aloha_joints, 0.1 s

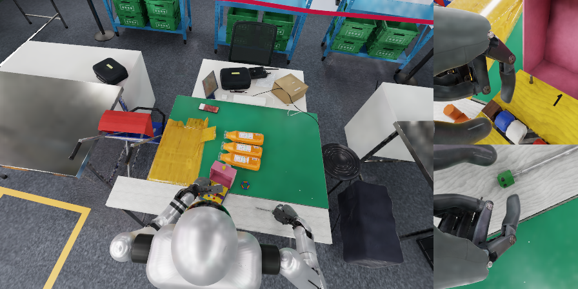R joints 10 -35 1 -82 22 16 -19, 304 -380 53, 20 61 -77, 97 -3 24, 34, tips 17 100 122, 8 133 140, -4 97 79, -24 102 82, -45 98 76. L joints -20 -3 -33 -80 -47 -25 23, 400 33 84, 8 -35 -93, -90 37 -21, 22, tips 3 -106 115, -4 -127 140, -11 -95 78, -31 -98 78, -52 -94 71. Camera -85 -23 1341, 54 2 -84, 8 -100 3
[-0.346, -0.048, -0.570, -1.391, -0.822, -0.441, 0.402, 0.21, 0.003, -0.106, 0.115, -0.004, -0.127, 0.140, -0.011, -0.095, 0.078, -0.031, -0.098, 0.078, -0.052, -0.094, 0.071, 0.174, -0.603, 0.025, -1.434, 0.383, 0.273, -0.326, 0.32, 0.017, 0.100, 0.122, 0.008, 0.133, 0.140, -0.004, 0.097, 0.079, -0.024, 0.102, 0.082, -0.045, 0.098, 0.076]

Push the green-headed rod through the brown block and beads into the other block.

[-0.346, -0.048, -0.570, -1.391, -0.822, -0.441, 0.402, 0.24, 0.003, -0.106, 0.115, -0.004, -0.127, 0.140, -0.011, -0.095, 0.078, -0.031, -0.098, 0.078, -0.052, -0.094, 0.071, 0.125, -0.590, 0.055, -1.355, 0.408, 0.251, -0.371, 0.30, 0.017, 0.100, 0.122, 0.008, 0.132, 0.139, -0.004, 0.097, 0.079, -0.024, 0.102, 0.082, -0.045, 0.098, 0.076]
